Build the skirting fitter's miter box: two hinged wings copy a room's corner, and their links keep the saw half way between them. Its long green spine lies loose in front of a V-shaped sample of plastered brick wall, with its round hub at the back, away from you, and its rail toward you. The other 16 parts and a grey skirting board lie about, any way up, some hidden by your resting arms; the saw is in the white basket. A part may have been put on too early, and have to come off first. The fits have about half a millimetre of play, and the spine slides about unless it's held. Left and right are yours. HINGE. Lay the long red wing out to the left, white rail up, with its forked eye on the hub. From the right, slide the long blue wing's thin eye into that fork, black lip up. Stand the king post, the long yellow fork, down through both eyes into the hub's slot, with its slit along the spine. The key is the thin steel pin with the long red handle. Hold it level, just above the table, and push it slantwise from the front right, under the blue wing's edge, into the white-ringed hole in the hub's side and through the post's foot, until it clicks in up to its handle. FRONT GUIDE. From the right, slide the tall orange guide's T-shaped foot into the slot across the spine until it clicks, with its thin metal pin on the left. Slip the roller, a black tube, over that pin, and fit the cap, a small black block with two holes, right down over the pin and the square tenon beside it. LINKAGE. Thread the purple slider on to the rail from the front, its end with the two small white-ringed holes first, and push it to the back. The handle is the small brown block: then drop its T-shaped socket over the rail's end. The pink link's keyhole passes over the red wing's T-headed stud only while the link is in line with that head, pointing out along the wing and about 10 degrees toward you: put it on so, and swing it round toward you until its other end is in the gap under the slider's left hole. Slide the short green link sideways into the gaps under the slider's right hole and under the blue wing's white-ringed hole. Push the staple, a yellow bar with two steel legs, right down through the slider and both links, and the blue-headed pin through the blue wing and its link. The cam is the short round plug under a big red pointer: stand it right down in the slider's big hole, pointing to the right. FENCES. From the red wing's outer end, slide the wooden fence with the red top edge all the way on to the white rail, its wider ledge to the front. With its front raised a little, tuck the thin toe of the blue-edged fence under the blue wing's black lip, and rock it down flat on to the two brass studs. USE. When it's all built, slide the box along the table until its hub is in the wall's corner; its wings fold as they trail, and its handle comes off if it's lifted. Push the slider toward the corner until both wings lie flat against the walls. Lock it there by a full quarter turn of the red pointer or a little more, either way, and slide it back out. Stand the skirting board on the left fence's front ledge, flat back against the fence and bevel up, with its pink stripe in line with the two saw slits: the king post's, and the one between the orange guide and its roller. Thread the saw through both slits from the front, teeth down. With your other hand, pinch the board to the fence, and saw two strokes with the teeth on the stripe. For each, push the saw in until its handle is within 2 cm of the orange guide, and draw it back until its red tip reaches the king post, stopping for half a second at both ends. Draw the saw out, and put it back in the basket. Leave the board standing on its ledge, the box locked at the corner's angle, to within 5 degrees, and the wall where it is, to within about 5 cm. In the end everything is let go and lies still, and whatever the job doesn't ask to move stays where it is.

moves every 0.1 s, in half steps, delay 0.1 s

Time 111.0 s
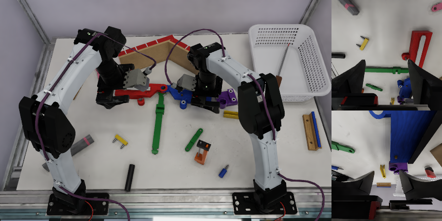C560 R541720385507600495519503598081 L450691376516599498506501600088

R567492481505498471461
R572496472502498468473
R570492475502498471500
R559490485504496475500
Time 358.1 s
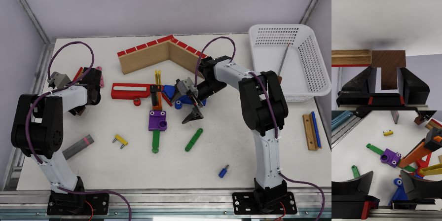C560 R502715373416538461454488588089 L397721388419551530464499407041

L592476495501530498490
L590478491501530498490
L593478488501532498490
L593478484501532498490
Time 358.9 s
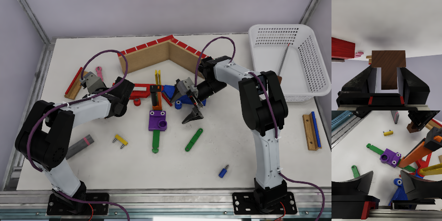C560 R502716373416538461454488588089 L427719387434551555436500423041

L585482465498534499490
L588480464501534498490
L586480460500534497490
L584482454498534499490
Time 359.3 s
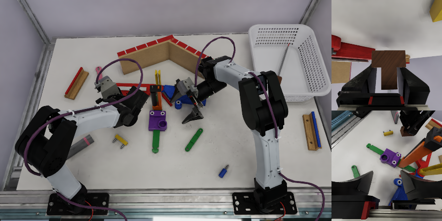C560 R502716373416538461454488588089 L443718382446551567422500437041

L581484451498536499490
L576486448499534502490
L573486445499536502490
L572484442500536500490
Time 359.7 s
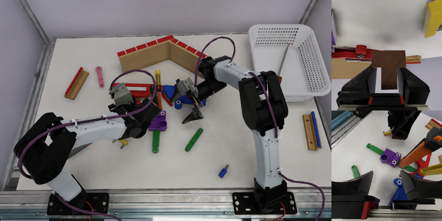C560 R502716373416538461454488588089 L456717375459551576412501453041

L567484443500534500490
L568484439500534500490
L566486435500536500490
L559488434499534502490
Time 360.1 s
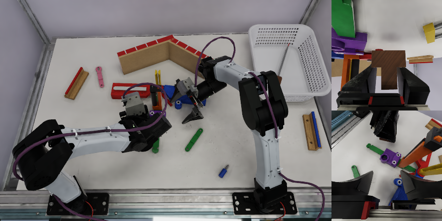C560 R502716373416538461454488588089 L468716366474551582405501469041

L553490432499534502490
L552488429499536502490
L544490433499532502490
L540490435499532502490
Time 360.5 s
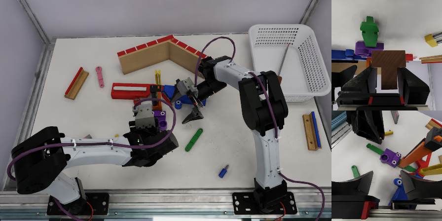C560 R502716373416538461454488588089 L477716356489551586401500487041

L533490444497528500490
L526492450499524502490
L517492465499518502490
L509504479500512500490
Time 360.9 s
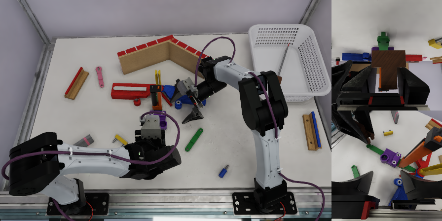C560 R502716373416538461454488588089 L483716347500551586400500500041

L501512488500506500490
L502516491
L509512495
L512514497
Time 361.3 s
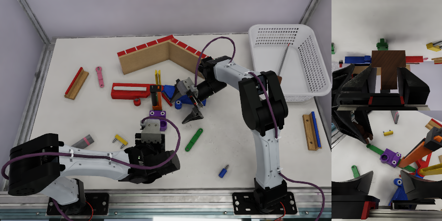C560 R502716373416538461454488588089 L482718345502551586400499503041

L510512497
L510512497
L508512496
L508512496
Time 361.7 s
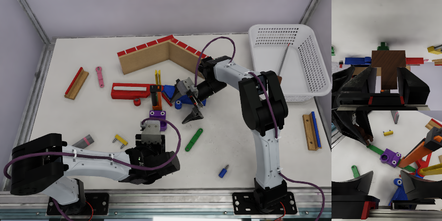C560 R502716373416538461454488588089 L483720345502551586400500503041

L508514496
L508508496
L508504496
L507502498
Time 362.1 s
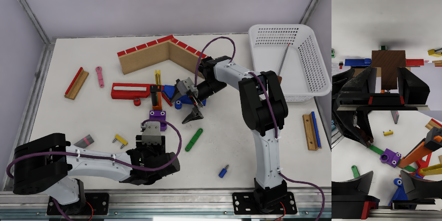C560 R502716373416538461454488588089 L483721346502551586400500503041

L507502498
L505502496
L506500495
L505500496
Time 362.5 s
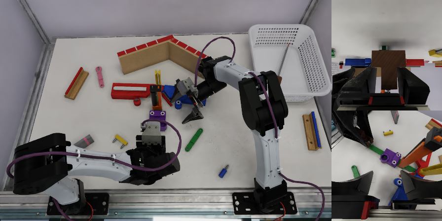C560 R502716373416538461454488588089 L483722346503551586400501503041

L504502498
hold
hold
hold
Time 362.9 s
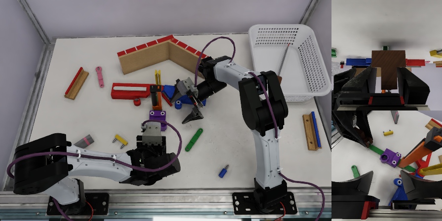C560 R502716373416538461454488588089 L483722345503551586400501503041

hold
L501498498503500502490
L502494497508498503490
L502494497508496503490
L502490501507496501490
L497486508508492499490
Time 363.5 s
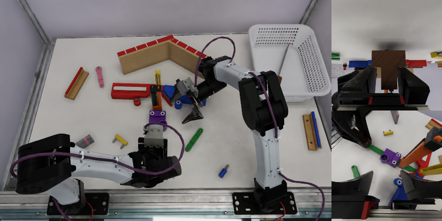C560 R502716373416538461454488588089 L484723344504551586400499506041

L498488509507494498490
L498490509507494498490
L498492509506494499490
L498494509506494499490
L498496509506494499490
L499496507504494498490
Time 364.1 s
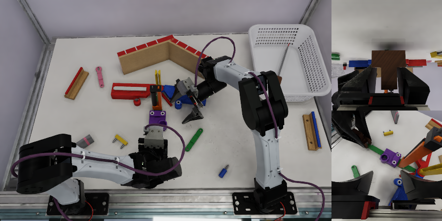C560 R502716373416538461454488588089 L484723344504550587400499506041

L499494507504494498490
L498496506504494498490
L498496506504494498490
L498496506504494498490
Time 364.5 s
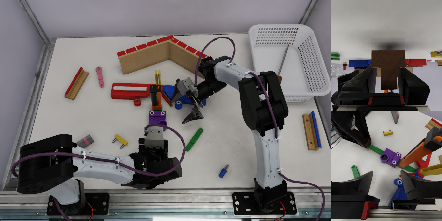C560 R502716373416538461454488588089 L484723344504549587400498505041

L498496506
L499496504
L500496503
L500496503
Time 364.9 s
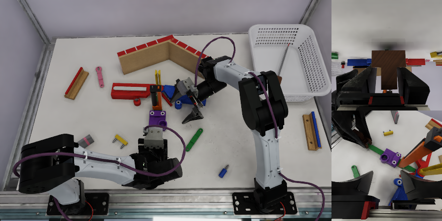C560 R502716373416538461454488588089 L484723344503548588400499503041

L500496503
L499496502
L499496502
L502496501
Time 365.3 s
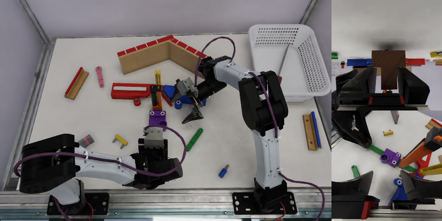C560 R502716373416538461454488588089 L484723344502548588400499503041

L502496501
L502496501
L502496501
L503496502
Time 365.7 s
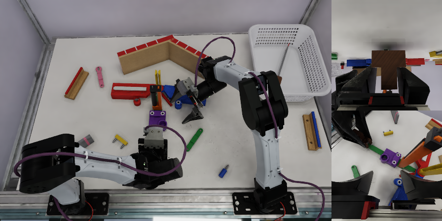C560 R502716373416538461454488588089 L484723344502548588400498503041

L503496502
L502492504
L504488505498498499490
L502486507
L502482507494498501490
L498490503
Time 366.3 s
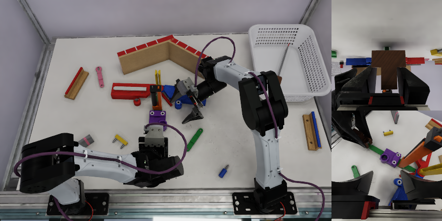C560 R502716373416538461454488588089 L484722345501548588400498502041

L496494499
L499500494
L501504493
L502506494
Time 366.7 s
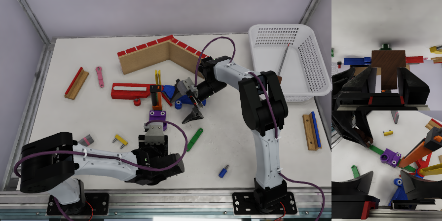C560 R502716373416538461454488588089 L484721346499548588400497500041

L502506494
L502508494
L502510494
L502510494
L502510494
L502510494
L502510494
L502510494
L501508496
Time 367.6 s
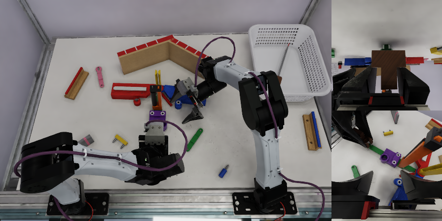C560 R502716373416538461454488588089 L484721346499549587400498501041

L497506498
L494506498
L494504498
L496502499
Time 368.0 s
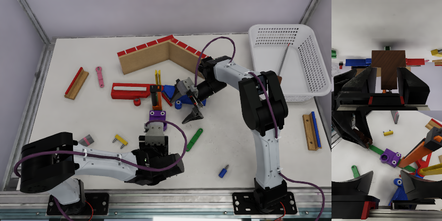C560 R502716373416538461454488588089 L484722346500550586400499501041

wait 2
L497502500
L497504500498500503490
L497506500
L499506502
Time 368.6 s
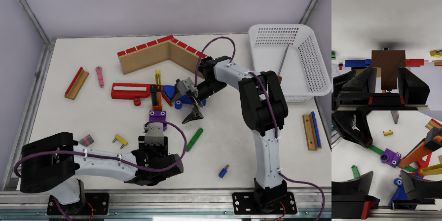C560 R502716373416538461454488588089 L484722345500550586400498501041

L499508502
L499510502
L499512502
L499514502
L499514502
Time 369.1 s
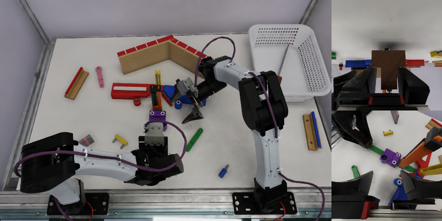C560 R502716373416538461454488588089 L484723345501551586400499501041

L496512502
L497510500
L496508502
L496508502
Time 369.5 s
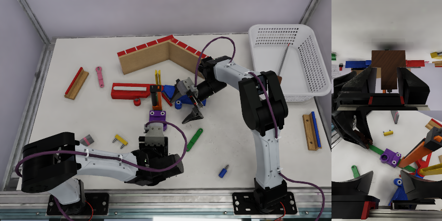C560 R502716373416538461454488588089 L484723345501551586400498501041

L497508500
L497506500
L497506500
L497506500
L497506500
L497506500
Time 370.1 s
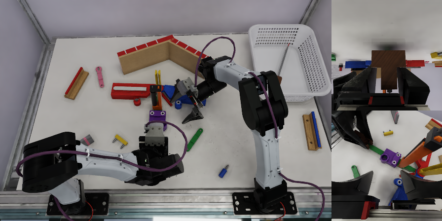C560 R502716373416538461454488588089 L484724346500551586400498501041

L497506498
L497504498
L500496497
L501492498
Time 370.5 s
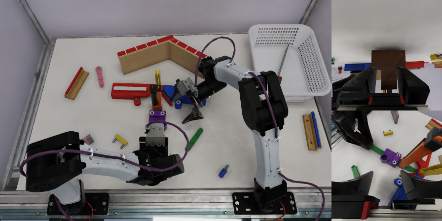C560 R502716373416538461454488588089 L484725346499551586400496501041

L501492498
L501498498501502496490
L500504500501502496490
L500506500501502496490
L503506500
L506504499
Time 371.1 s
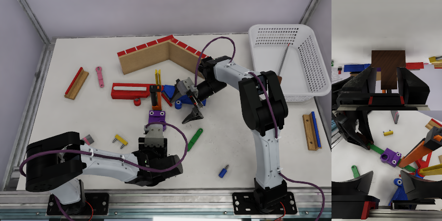C560 R502716373416538461454488588089 L483726345499551586400497501041

L504504498
L504504498
L504504498
L504504498
L504504498
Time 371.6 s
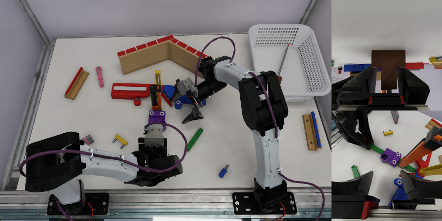C560 R502716373416538461454488588089 L483726345500551586400497501041

L504504498
L504504498
L504504498
L504504498
L504504498
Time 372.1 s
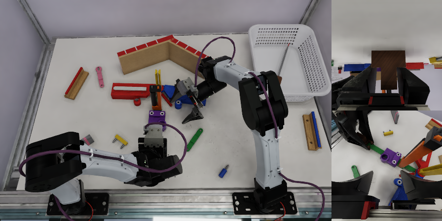C560 R502716373416538461454488588089 L483726346500551586400497501041

L504504498
L504504498
L504504498
L504504498
L504504498498502499530
L504504498498502499530
L504504498498502499529
L506500499
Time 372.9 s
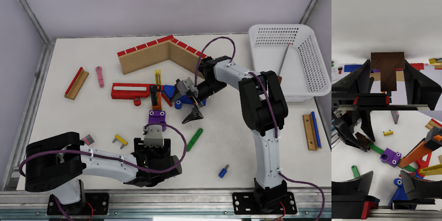C560 R502716373416538461454488588089 L483727345500552586400498502068

L504498501
hold
hold
L502488497
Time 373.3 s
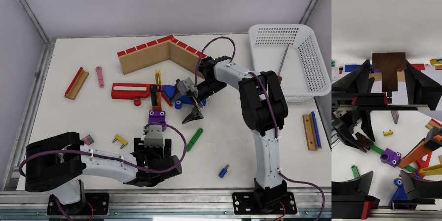C560 R502716373416538461454488588089 L483727345501552586400498502070

L502480494
L502464491
L501450488
L511430506496496499500
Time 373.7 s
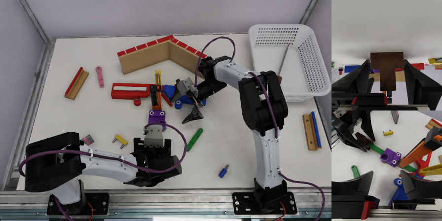C560 R502716373416538461454488588089 L483727345500552585400496503070

L520418526495492496500
L521410544491488498500
L508412555489488501500
L498420552488490506500
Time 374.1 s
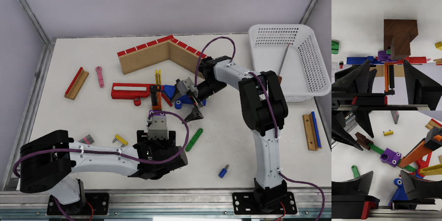C560 R502716373416538461454488588089 L487716349499554584400499500070

L489424547485492509478
L484424543485494509478
L482420547485494509484
L475422546485494509500
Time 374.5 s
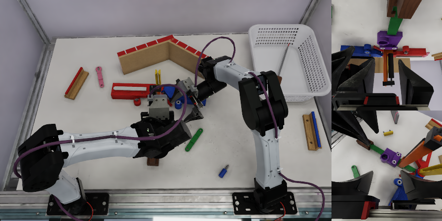C560 R502716373416538461454488588089 L488705357494558581400499494049

L469422544485494509500
L465426541484496511500
L458432541483496509500
L454436543483496509500
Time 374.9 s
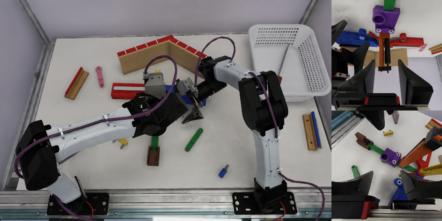C560 R502716373416538461454488588089 L485693365491561579401498490048

L450438542482496507500
L447446545482496507500
L445450548482496504500
L444456550482496504500
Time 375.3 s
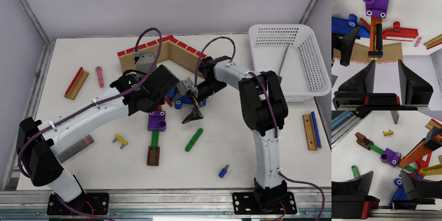C560 R502716373416538461454488588089 L478682375486566574401496485048

R500474500505500504500 L443472557483496502500
R499450502509500507500 L445484561484498501500
R496428502511500511500 L448494561486498499500
R494400501516500515500 L454504563488500499500
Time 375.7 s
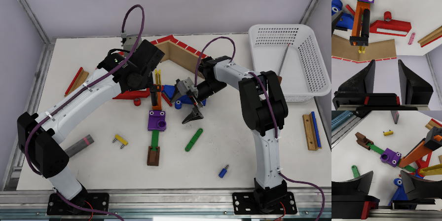C560 R502715373416538461454488588089 L469679385482571568402495480048

R494376501523500520500 L460508565491500495500
R495364496523500523500 L461514566494502495500
R496388495517500521500 L477504556498502493500
R489396484514498518500 L480506558503502492500
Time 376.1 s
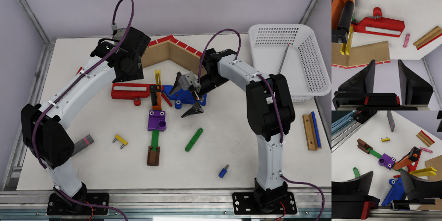C560 R501704374414537464454478586089 L461683393480576562403492478048

R485402473513498515500 L484508563506502489500
R480394464516496515500 L475516574506500489500
R482406468513496513500 L479512563507500491500
R467412457514494511500 L479520560506500492500
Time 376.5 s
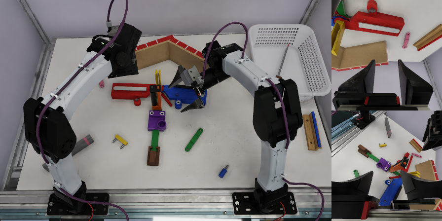C560 R500691373412535467456468584089 L455688401480578560403493477048

R460422451511492509500 L480522558507502491500
R451422442514492505500 L471534564506500492500
R464434452512494504500 L472534552505500494500
R464440452513498503500 L469542550
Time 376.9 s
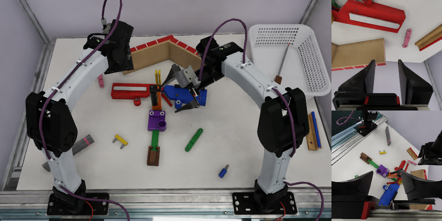C560 R495682367413534465453463580089 L451691408482577561403495476048

R465450453510500500500 L469540547504502495500
R457452444511500499500 L462544556505500494500
R464462455511500499500 L468534548505500494500
R466460456511502499500 L463540545505500494500
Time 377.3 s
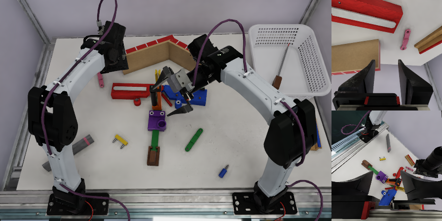C560 R488672357414534463450458576089 L444700414481578560403496475048

R468462460510506500500 L464540543505502494500
R461458449510506500500 L455544549506502495500
R467464457509506502500 L463536542506500495500
R469454458509508505500 L461536538506500495500
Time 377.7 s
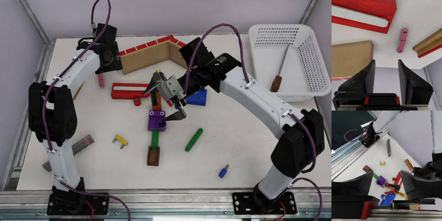C560 R482666348415536462449456574089 L437707419481578559404497474048

R471454460507510508500 L463534537506502495500
R465450450505510509500 L458536541508502493500
R471458460505508509500 L463530535506502495500
R471450462503512512500 L465530529506500495500
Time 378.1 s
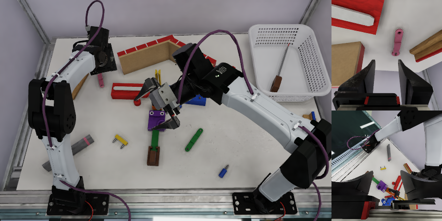C560 R479661341414535463450454573089 L432712423482578559404498473048

R471448462500516513500 L469524527506502495500
R466444449496518515500 L468526528508502496500
R472448458499514514500 L473522525505502496500
R473442464491524521500 L484514518505502496500
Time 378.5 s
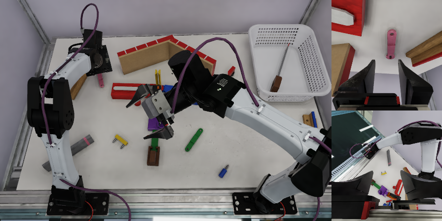C560 R474655330412530463453454575089 L425718425482578560404499473048

R467440467482532524500 L496502515505502496500
R471456475483530522500 L503494512507502498500
R471460492480534523500 L501494511507502498500
R473472522474542523500 L501496511505502496500
